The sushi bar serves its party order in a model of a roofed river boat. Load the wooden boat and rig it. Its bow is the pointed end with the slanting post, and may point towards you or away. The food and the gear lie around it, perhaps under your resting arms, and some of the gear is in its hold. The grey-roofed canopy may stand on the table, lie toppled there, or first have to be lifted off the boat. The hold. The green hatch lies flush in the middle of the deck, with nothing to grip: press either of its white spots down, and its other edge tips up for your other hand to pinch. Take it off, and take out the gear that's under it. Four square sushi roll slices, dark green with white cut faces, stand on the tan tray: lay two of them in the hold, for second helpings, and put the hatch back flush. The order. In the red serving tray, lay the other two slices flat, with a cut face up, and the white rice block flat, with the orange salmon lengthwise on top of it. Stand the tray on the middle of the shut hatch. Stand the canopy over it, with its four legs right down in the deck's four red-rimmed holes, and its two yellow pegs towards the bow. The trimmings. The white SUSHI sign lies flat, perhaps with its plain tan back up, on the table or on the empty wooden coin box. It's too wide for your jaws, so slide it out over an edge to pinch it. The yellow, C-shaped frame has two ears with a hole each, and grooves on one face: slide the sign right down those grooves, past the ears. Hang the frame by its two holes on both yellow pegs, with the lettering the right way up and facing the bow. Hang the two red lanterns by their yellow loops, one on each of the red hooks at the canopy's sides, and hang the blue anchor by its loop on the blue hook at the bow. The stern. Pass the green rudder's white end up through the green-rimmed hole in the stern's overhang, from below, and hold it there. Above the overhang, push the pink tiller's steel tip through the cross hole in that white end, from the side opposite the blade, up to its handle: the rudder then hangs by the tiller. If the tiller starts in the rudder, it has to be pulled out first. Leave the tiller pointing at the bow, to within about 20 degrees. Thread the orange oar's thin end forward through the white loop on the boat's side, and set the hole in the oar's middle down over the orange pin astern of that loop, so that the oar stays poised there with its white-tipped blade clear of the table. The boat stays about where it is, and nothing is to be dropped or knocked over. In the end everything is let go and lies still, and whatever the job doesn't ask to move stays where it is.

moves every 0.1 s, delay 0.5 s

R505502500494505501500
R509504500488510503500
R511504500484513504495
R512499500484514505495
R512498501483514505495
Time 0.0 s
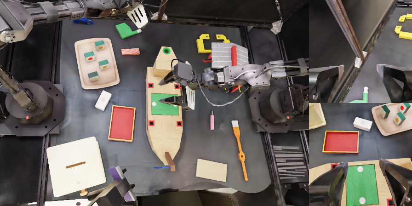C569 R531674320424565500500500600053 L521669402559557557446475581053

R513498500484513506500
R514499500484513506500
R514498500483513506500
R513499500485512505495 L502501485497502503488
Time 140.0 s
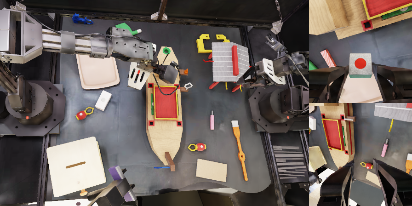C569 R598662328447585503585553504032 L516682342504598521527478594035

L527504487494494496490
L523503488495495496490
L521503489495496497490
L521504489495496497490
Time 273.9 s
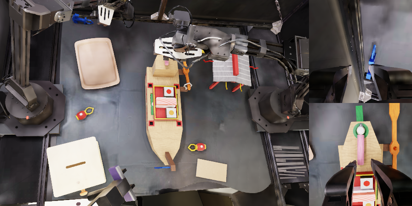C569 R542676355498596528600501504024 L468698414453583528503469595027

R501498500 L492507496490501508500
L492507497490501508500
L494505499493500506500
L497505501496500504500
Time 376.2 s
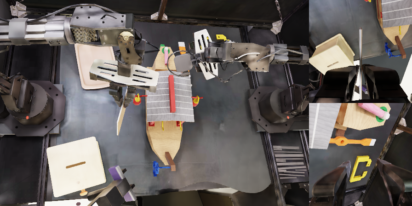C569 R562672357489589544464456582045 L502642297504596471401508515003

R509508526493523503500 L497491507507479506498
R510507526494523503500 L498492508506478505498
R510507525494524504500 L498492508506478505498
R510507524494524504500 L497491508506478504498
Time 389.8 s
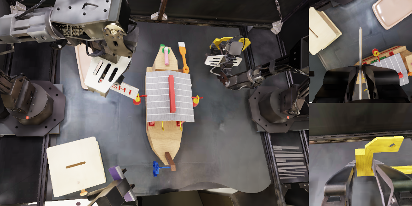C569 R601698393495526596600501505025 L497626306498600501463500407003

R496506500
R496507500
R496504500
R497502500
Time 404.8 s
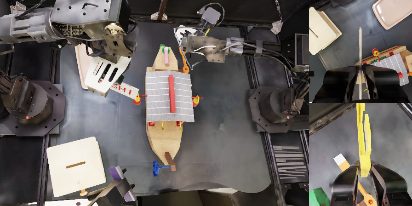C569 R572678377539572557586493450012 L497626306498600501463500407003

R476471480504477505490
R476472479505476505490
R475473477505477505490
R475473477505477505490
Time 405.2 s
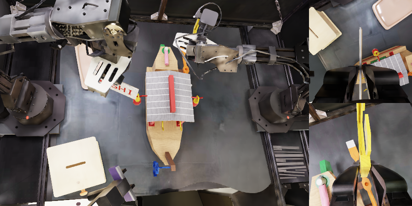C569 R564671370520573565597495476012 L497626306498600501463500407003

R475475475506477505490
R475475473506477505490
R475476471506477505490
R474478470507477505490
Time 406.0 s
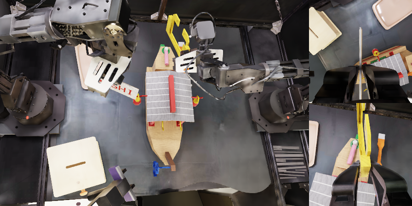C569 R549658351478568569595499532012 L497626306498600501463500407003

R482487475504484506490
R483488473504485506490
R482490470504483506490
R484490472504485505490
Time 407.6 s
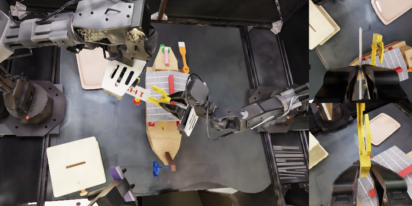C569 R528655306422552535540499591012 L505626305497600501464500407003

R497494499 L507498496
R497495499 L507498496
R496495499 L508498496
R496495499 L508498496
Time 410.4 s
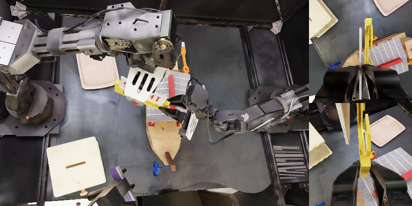C569 R528655304420551532536498593012 L515627303498600501464500407003

R499498500 L499501506
R499498500 L498499504
R499498500 L498498503
R499498501 L499497502
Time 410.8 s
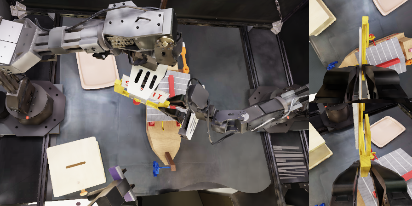C569 R528654304420550532536498593012 L516628305499600501465500406003

L499497502
L499497502
R499498500 L499497502
L499496502
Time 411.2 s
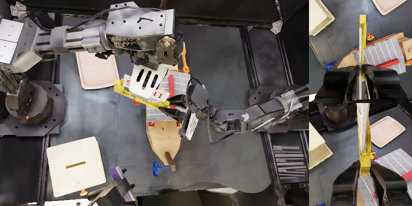C569 R527654304420550532536498593012 L517630306498600501466500406003

L499497502
L500497502
L500497502
L500497502
L500498502
L500498502
L500498502
L500498502
L500498501
L499498502
hold
hold
L500498502
L499499502
hold
L499499502
hold
hold
L499498501
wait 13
L499501501
L498502502
L498501501
L498503501
L499504501
L499504501
L499504501
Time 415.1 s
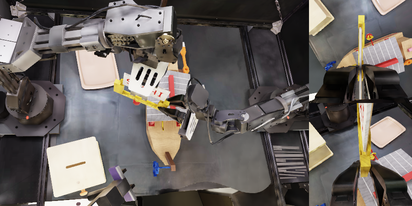C569 R527654304420550532536499593012 L516629307499600501466501406003

L499505501
L499504501
L499504501
L500504501
L499503502
L499503502
L500503501
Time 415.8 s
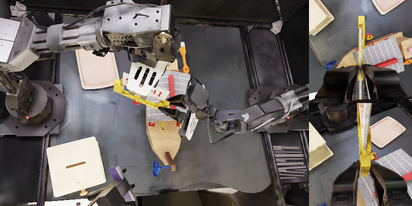C569 R527654304420550532536499593012 L516628307500600501465501406003

L499503501
L500504501
L500504501
L499503501
L499503502
L500504500
L499503501
L500503501
L500504501
L500503501
L500504501
L500504501
L500504501
L500504501
L500503500
L499503501
L500504501
L500504501
L499503500
L500504501
L500504501
L499503501
L500504501
L500504501
L500504501
L500504501
L500503502
L500504501
L500504501
L500506501501501501498
L499508501
L498509500501502502498
L498509499501502502498
L499509498
L499506499
L500503500
L501500500500500500498
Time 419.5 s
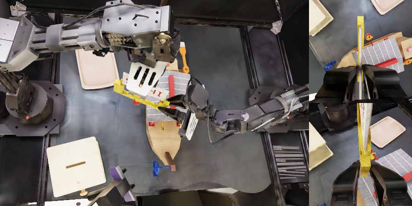C569 R527654304420550532536499593012 L516629307500600501465501406003

hold
hold
hold
hold
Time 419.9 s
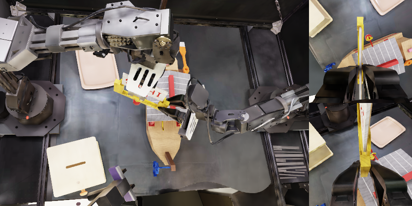C569 R527654304420550532536499593012 L516631307499600502464502407003

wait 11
L500505500
L499509500
L497511499
L496509498
L497508499
L497509499
L498508499
L497507499
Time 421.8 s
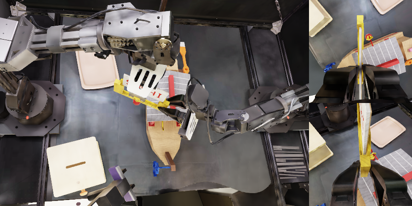C569 R527654304420550532536499593012 L516632307500600502464501407003

L497505499
L498503499
L498499499
L500498500
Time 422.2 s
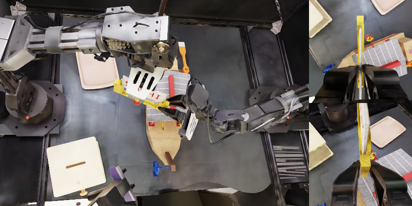C569 R527654304420550532536499593012 L516635307499600502464501407003

hold
hold
hold
hold
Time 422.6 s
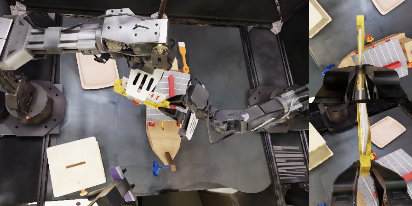C569 R527654304420550532536499593012 L516636307499600502464501407003

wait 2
L498504500
L498508500
L497511500
L497510500
L497509500
L497508500
L497508500
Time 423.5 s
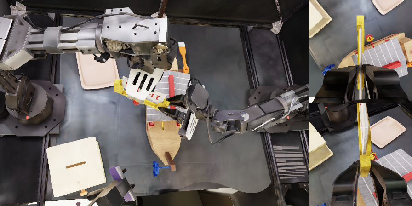C569 R527654304420550532536499593012 L516636307499600502464501407003

L497508500
L497506500
L497504500
L498501499
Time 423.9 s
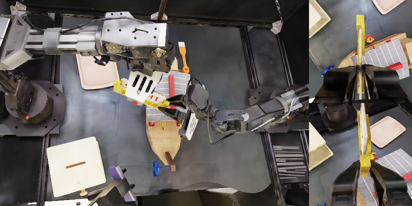C569 R527654304420550532536499593012 L516639307499600502464501407003

L499500500
L499500499
hold
hold
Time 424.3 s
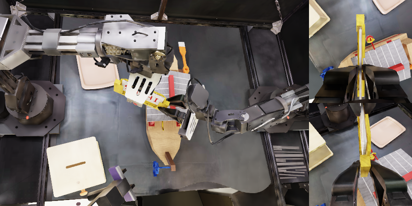C569 R527654304420550532536499593012 L516641307499600502464502407003

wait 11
L499502501
L497505501
L497507501
L499508501
L499508500
L499508501
L499507501
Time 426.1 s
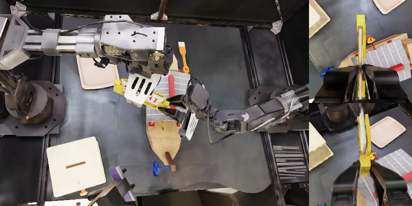C569 R527654304420550532536499593012 L515641307500600502464502407003

L499507500
L499506501
L499503500
L501502501
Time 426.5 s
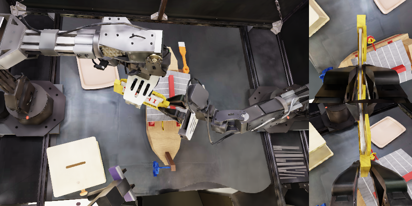C569 R527654304420550532536499593012 L515643307500600502464502407003

L503501502
L502501501500500500514
L502501501500500500507
L502501501
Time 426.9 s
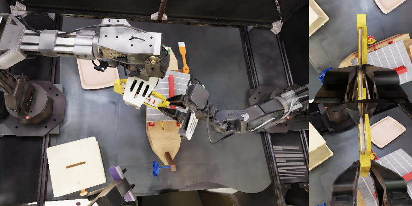C569 R527654304420550532536499593012 L515645307500600502464502407003

L501501502
L501501502
L501501501
L501501501
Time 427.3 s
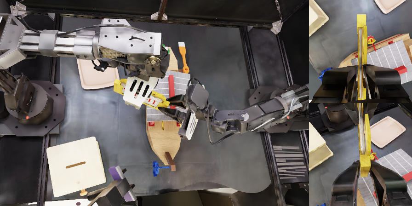C569 R527654304420550532536499593012 L515645307500600502464502407008

L501501501
L501501501
L501501501
L502502502
L502501501
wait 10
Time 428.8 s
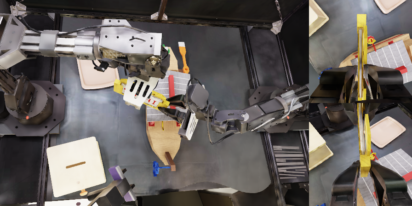C569 R527654304420550532536499593012 L515645307500600502464502407009

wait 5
L500499501500500500509
L499499501500500500509
L500500500500500500506
hold
hold
hold
L499491500
L499482500
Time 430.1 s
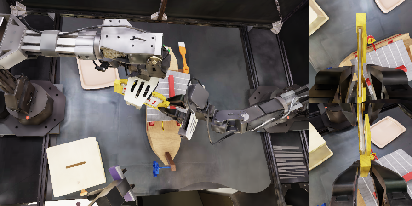C569 R527654304420550532536499593012 L516645307500600502464502407017

L499476500
L500474500
L500474500
L500474500
R507502488502497501490 L485482504500498501500
R513501475505493502490 L471489508
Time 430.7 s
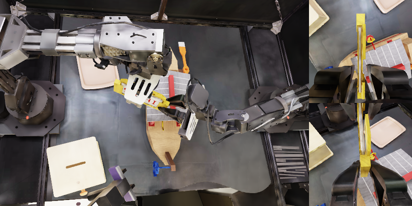C569 R527654304420550532536499593012 L516641307501600502464502407018

R516502470506491502490 L466493509500497500500
R519501466506489502490 L462500510500496500500
R521502468506488503490 L460507510500496501500
R519501471505489503490 L462510508500497501500
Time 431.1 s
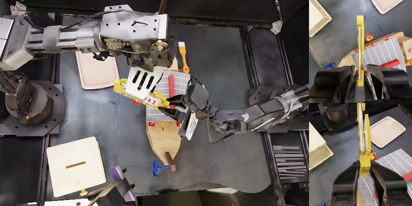C569 R527654304419550532536499593012 L515633307500600502464502407018

R521503471505489503490 L464516508500496501500
R522505470505488503490 L465523507500496501500
R522506472505489502490 L469523506500496501500
R523513477502489501490 L470527506500497501500
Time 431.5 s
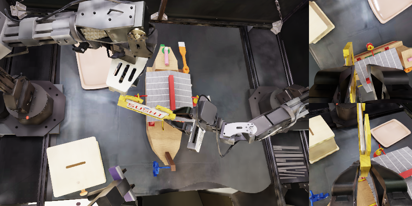C569 R532655294415546527527493596012 L504631309500600502466501406018

R525520482500490500490 L470531505500497501500
R524521486499491499490 L473530505500497501500
R524528493497493497490 L483520503
R524532499494495495490 L492511501
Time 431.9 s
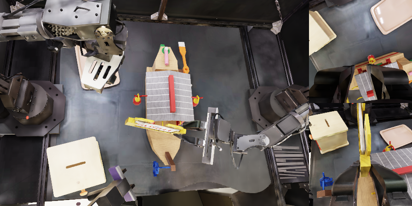C569 R539656284411542517514489598012 L492635311500600501469501405018

R520529502495496495490 L497508501500498503500
R518532506496497495490 L498506500
R516534508496499495490 L498506501
R513529510498500496490 L499505500
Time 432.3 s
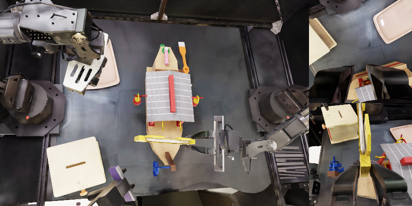C569 R547662278409542507503490599012 L483643313501600501471501404018

R509527510 L499506500
R506526509500500498490 L499506501
R505527509 L499506500
R504522508501500497490 L499506500
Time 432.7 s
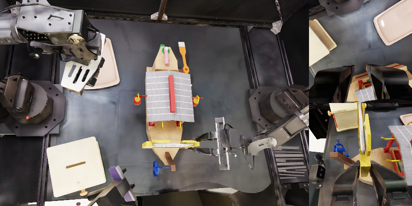C569 R553672277412547499498497600012 L482644313501600501471501404018

R503520508502501497490 L498506500
R503519506 L499506500
R503519506 L499506500
R503518507501501498490 L499505500
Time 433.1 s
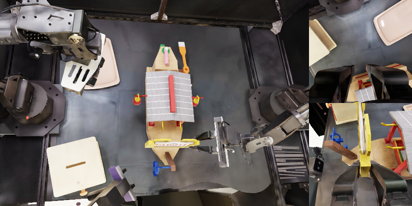C569 R556678279412548497497501600012 L482644313501600501471501404018

R503517507 L498506500
R503517507 L499505500
R504516507 L499506500
R503512507 L499505500
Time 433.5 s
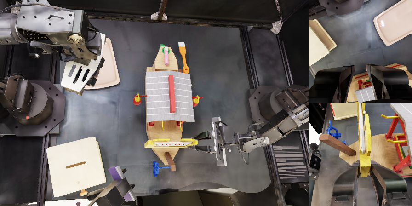C569 R556682280413549497497501600012 L482644313501600501471501404018

R503510507 L499505500
R503510507 L499506500
R503509507 L499506500
R502509507 L499506500
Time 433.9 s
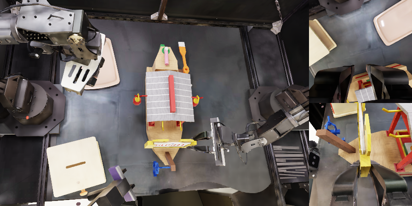C569 R556685280413550496497501600012 L482644313501600501471501404018

R502509507 L498506500
R502509507 L499506501
R502509507 L499506500
R503508506 L499506500
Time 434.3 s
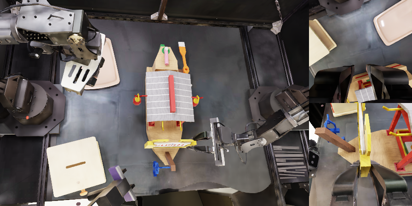C569 R557686280413550496497501600012 L482644313501600501471501404018

R502506505 L499506500
R502504503 L499506500
R502505503 L498506500
R501504503 L499506500
R501503502 L499506500
R501503503 L499506500
R501503502 L499506500
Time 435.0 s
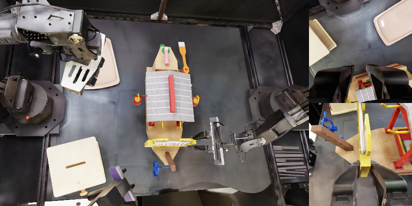C569 R557687281414550498497500600012 L482644313501600501471501404018

R501503503 L499505500
R501502503 L499505500
R501503502 L499505500
R501503502 L499505500
R501503502 L499505500
R501503502 L499506500
R502504506500499499490 L499506500
R502504508 L499505500
R502503510 L499504500
R502502510 L499504500
R502500509 L499504500
R502499509 L499504500
R501498507 L499504500
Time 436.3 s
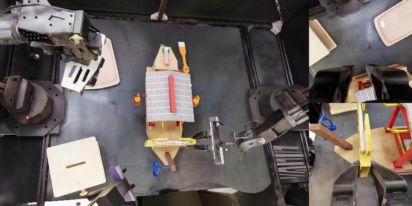C569 R557688282414551497497500600012 L482645313500600501472501404018

R500498504 L500504500
R500497501500500500490 L499504500
R500498499 L499504500
R500497499 L499503500
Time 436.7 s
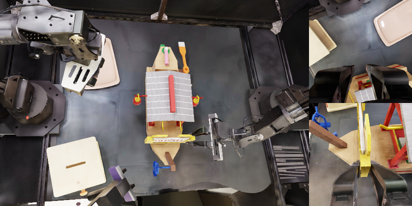C569 R557689285414552497496500600012 L482645313500600501472501404018

R500497498 L499503500
R499497498 L500504500
R499496498 L500504500
R499496499 L500504500
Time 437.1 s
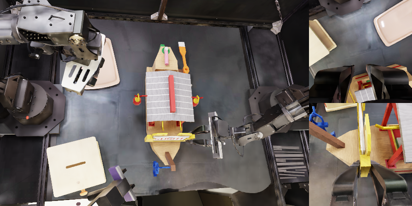C569 R557689286414552497496500600012 L482645313500600501472501404018

R499496498 L499503500
R499495497 L499504500
R499496498 L499504500
R499496498 L500504500
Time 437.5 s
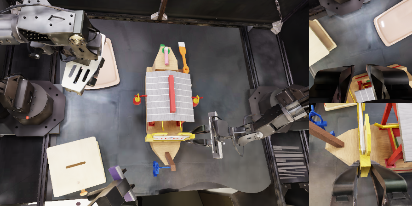C569 R557690286415552498497499600012 L482645313500600501472501404018

R499496498 L499504500
R499495498 L499503500
R499496497 L499503500
R499496498 L499503500
R499496498 L499503500
R499496499 L500504500
R499496498 L500504500
R499496500 L499504500
R499495504 L499504500
R499495503 L499504500
R500497503 L499504500
R501498502 L499504500
R501498501 L499504500
R501497501 L499504500
R501498502 L500504500
R501498501 L499504500
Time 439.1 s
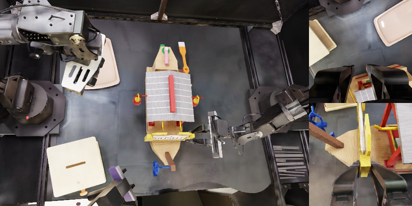C569 R557689286415552497496499600012 L482645313500600501472501404018

R501498502 L499503500
R501499501 L499503500
R501498501 L499502500
R501498502 L500502500
R501499502
R501498502 L500502500
R501498501
R501499501
R501498502 L500502500
R501498501
R501498504 L500502500
R502498506 L499502500
R502498506
R502498503 L500502500
R501498501
R501498501
R502499501
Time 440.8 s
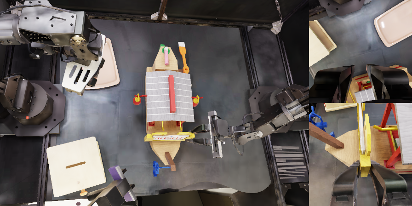C569 R557689286415552497496499600012 L482645313499600501472501404018

R501499501
R501498501
R501498502
R501498501
R501499501
R501498501
R501497501
R501499501
R502498501
R502499502
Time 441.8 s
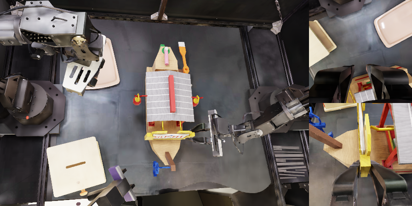C569 R557689288415552497496499600012 L482646313499600501472501404018

R501499500
R501499501
R501497501
R501499501
R501498501
R501497501
R501498501
R501497500
R501499501
R501498502
R501497504
R500496504
R501497505
R501498505
R502499505
R501499505
R501499505
R501499504
R502500502
R501499502
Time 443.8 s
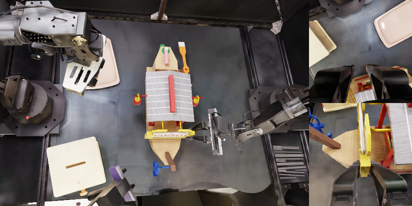C569 R557689289415552497496499600012 L482646313499600501473501404018

R501499502
R501498501
R501499502
R502499502
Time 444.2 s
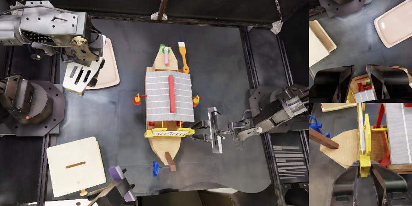C569 R557689290415552497496499600012 L482646313499600501473501404018

R501498501
R501498501
R501498501
R501498501
R501498501
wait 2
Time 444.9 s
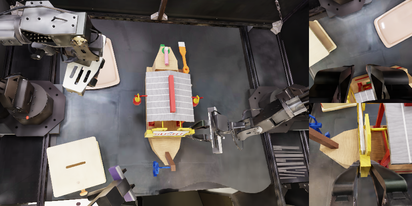C569 R557689290415552497496500600012 L482646313499600501473501404018

R501501502
R500502503
R499503504
R499504506
R500504506
R500505507
R500505508
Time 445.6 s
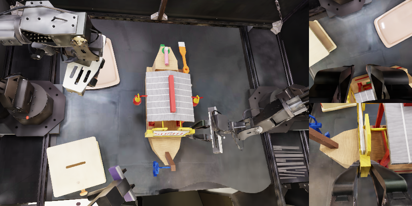C569 R557689290415552497496500600012 L482646313499600501473501404018

R500505508
R500504507
R500504507
R500503506
